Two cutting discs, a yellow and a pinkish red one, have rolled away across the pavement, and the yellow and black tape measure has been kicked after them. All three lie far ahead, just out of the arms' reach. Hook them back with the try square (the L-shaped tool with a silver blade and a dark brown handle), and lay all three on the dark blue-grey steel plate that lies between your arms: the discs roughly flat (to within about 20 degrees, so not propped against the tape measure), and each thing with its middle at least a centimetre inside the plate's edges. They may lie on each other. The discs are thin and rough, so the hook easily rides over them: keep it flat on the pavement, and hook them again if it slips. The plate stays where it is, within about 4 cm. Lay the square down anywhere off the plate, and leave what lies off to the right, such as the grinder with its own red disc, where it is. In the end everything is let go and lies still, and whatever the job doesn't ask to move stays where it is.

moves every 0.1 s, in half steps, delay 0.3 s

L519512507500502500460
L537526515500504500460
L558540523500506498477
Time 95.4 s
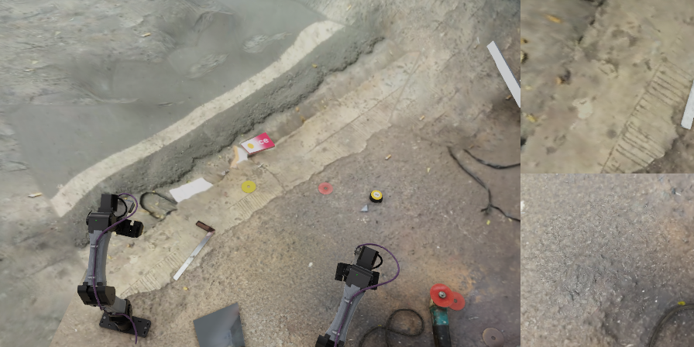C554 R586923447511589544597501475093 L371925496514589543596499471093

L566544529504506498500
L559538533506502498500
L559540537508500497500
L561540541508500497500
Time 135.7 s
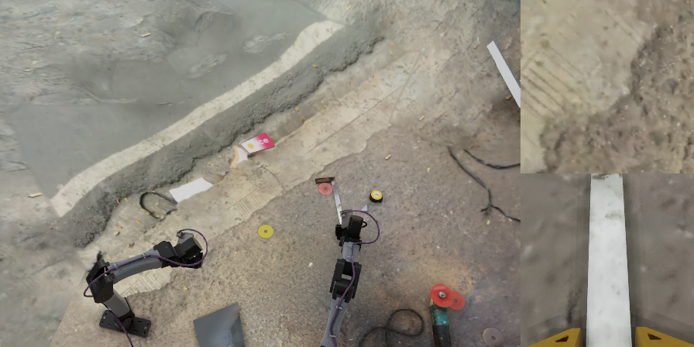C554 R592994539494564576600499509021 L425961482507586550599502483092

R490502429492500501500
R490500429492500501500
R492500430492500503500
R492500430492500503500
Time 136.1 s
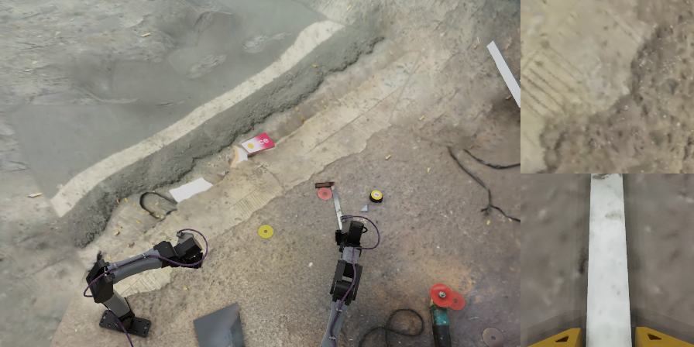C554 R591994532494565576600499509021 L425961482507586550599502483092

R492500428492500503500
R490500429492498503500
R490500429494498502500
R488500429494498502500
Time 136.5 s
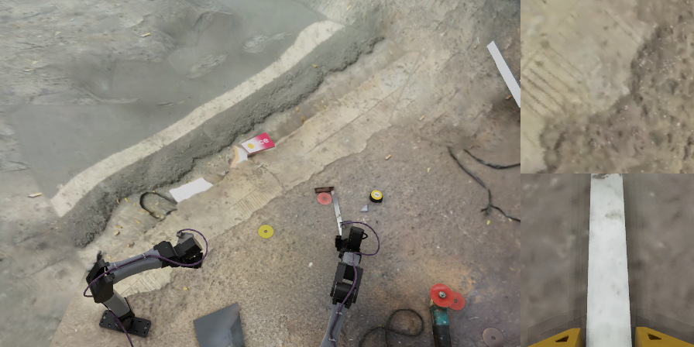C554 R590994525494565576600499509021 L425961482507586550599502483092

R488500429494500502500
R486500431494500502500
R486500431494498502500
R488500431494498502500
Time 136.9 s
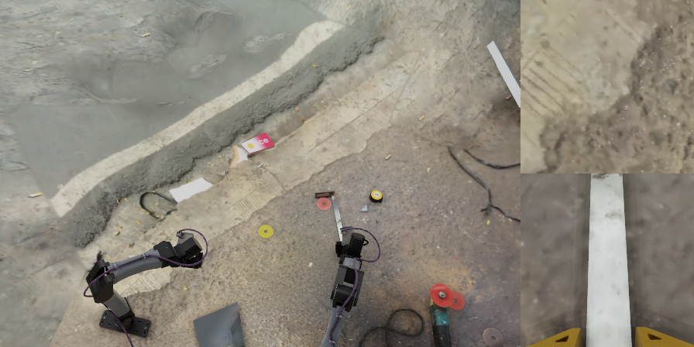C554 R590994518494565576600499509021 L425961482507586550599502483092

R488500429494498502500
R488500429
R486500429
R487500443
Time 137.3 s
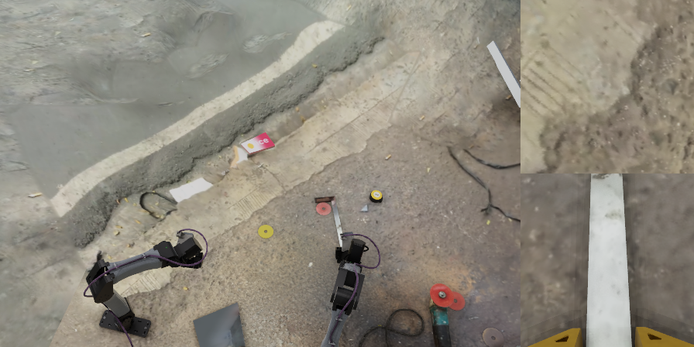C554 R589994511494565576600499509021 L425961482507586550599502483092

R488500447
R488500449
R486500445
R488500451
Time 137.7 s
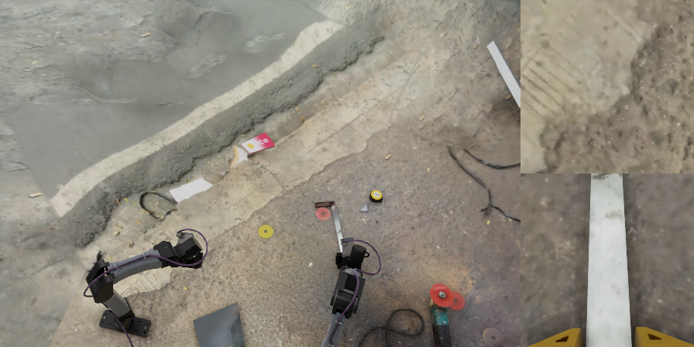C554 R589994505494565576600500509021 L425961482507586550599502483092

R488500455
R489500457
R486500453
R486500451
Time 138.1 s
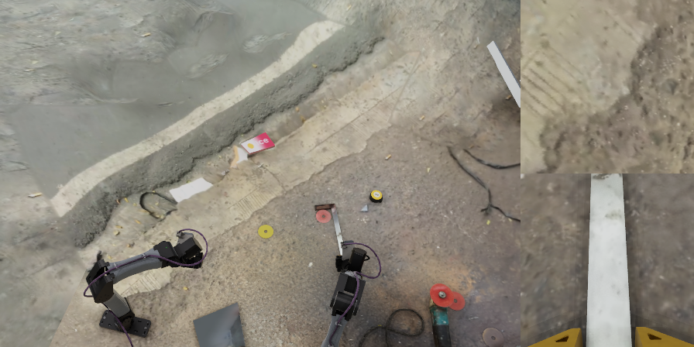C554 R589994502494565576600500509021 L425961482507586550599502483092

R488500453
R489500459
R489500465
R489500469
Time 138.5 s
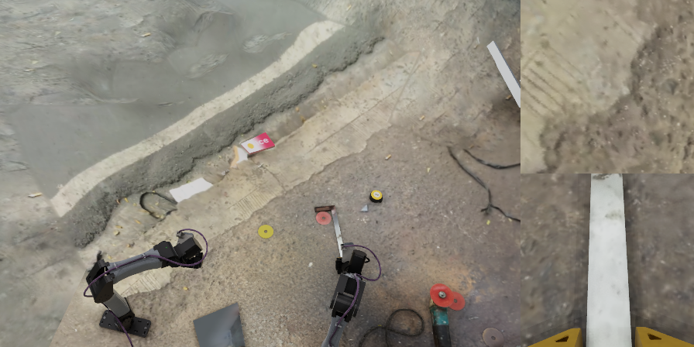C554 R588994499494565576600500509021 L425961482507586550599502483092

R489500469
R487500469
R490502475
R493502485
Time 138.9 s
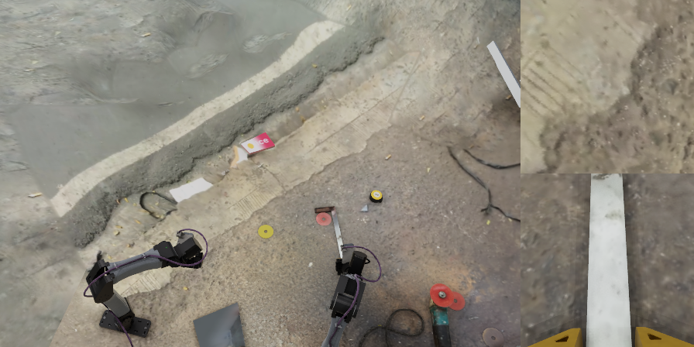C554 R588994498494565576600500509021 L425961482507586550599502483092

R495504490
R495506492
R496506494
R496506494
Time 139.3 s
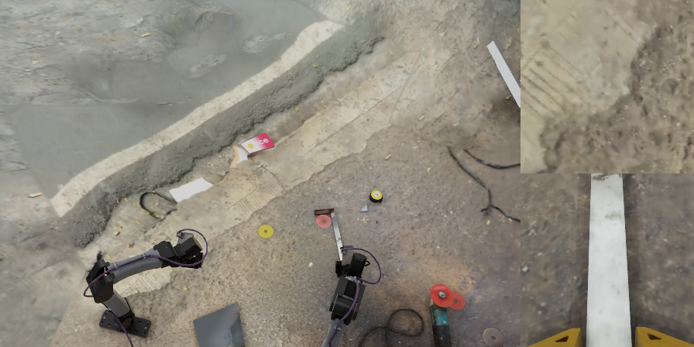C554 R588993495493565576600500509021 L425961482507586550599502483092

R496506494
R496508494
R496508496
R498506496
R498506496
R498506496
R498506498
R498506498
R498506498
R498506498
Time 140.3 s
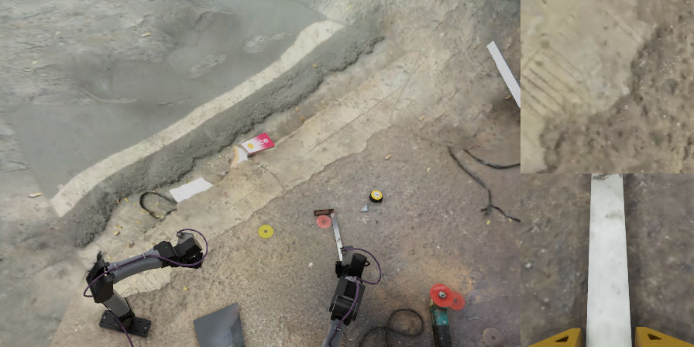C554 R587993495493566575600500509021 L425961482507586550599502483092

R498506498
R498504498
R498504498
R498504498
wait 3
R500502494
R499502488
R499502484
R499498482
R501498482
R503498488
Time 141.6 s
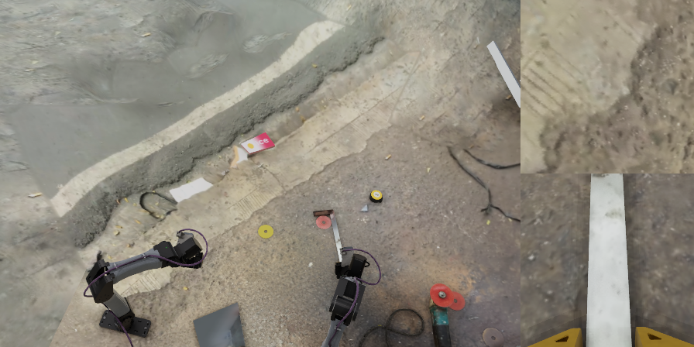C554 R587994494492566574600501510021 L425961482507586550599502483092

R506498494
R508498497
R508498497
R508498497
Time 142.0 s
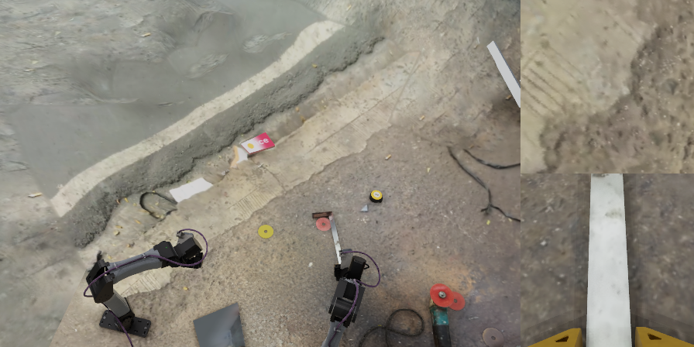C554 R586994491492566574599501510021 L425961482507586550599502483092

R508498497
R508498499
R506498502
R506500502
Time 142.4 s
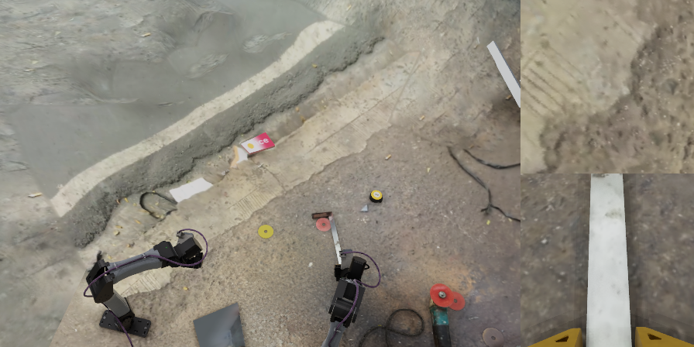C554 R586994491491566574599501510021 L425961482507586550599502483092

R506498502
R506498502
R506498502
R506500502
R506498502
R506500502
R506500502
R506498502502502498490
R504498502
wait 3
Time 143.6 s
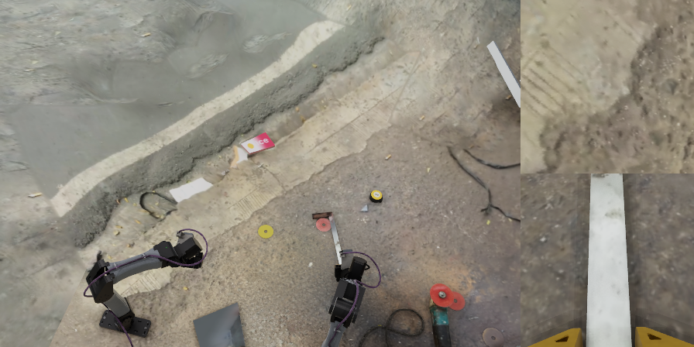C554 R586994491491566574599501511021 L425961482507586550599502483092

R501486510
R501474516
R507454536506508498490
R510434555510514497490
R536410579516526497490
R560390600524532496490
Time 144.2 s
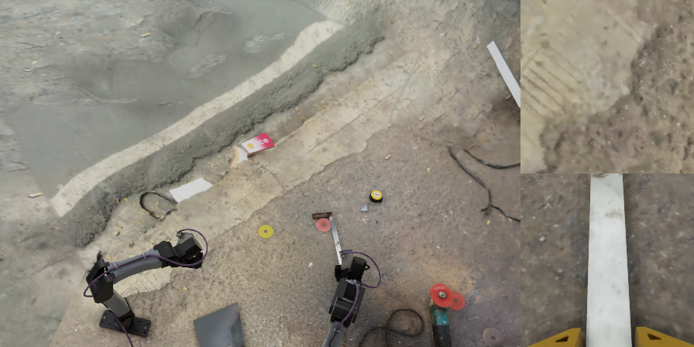C554 R586994491492566574599501510021 L425961482507586550599502483092

R568388603530530496490
R568396599532526495490
R563420589530522498490
R569442581526522500490
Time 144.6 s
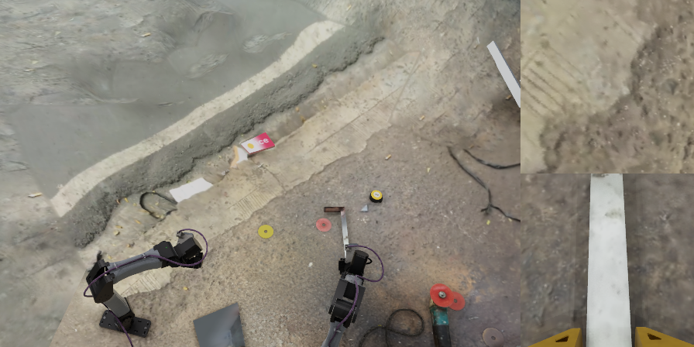C554 R594987497504566575600498497021 L425961482507586550599502483092

R576448576524522500490
R578440578528522498490
R581432582530522496490
R579430586532520493490
